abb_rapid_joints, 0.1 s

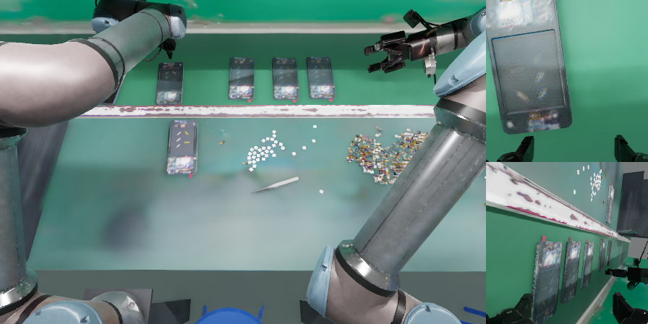R joints 57 -41 65 -70 -40 -58, 714 -363 115, 5 89 -46, -10 46 88, 88. L joints 81 -39 65 -121 -91 -3, 818 304 31, 9 -4 -100, 9 100 -3, 87. Camera 73 0 780, 42 1 -91, 1 -100 -1
T_ROB_R: MoveAbsJ [57.0,-41.2,65.5,-70.3,-39.9,-57.8], vmax, fine, tool0;
T_ROB_R: g_MoveTo 87.6;
T_ROB_L: MoveAbsJ [80.8,-38.9,64.7,-120.6,-91.3,-3.1], vmax, fine, tool0;
T_ROB_L: g_MoveTo 87.1;

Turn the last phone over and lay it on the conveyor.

T_ROB_L: MoveAbsJ [89.9,-42.0,70.0,-120.2,-95.6,6.7], vmax, fine, tool0;
T_ROB_L: g_MoveTo 87.6;
